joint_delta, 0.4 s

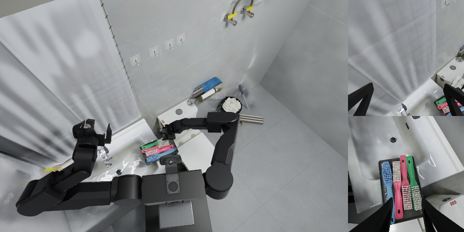R joints -76 26 102 -97 -65 20 32, 374 45 219, -2 64 -77, 99 11 6, 43. L joints -9 -103 72 141 93 45 -81, 265 308 680, 93 0 -36, -11 -96 -28, 99. Camera -119 -8 1383, 49 -3 -87, -10 -100 -2

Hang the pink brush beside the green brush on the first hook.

R565409537684579615384495
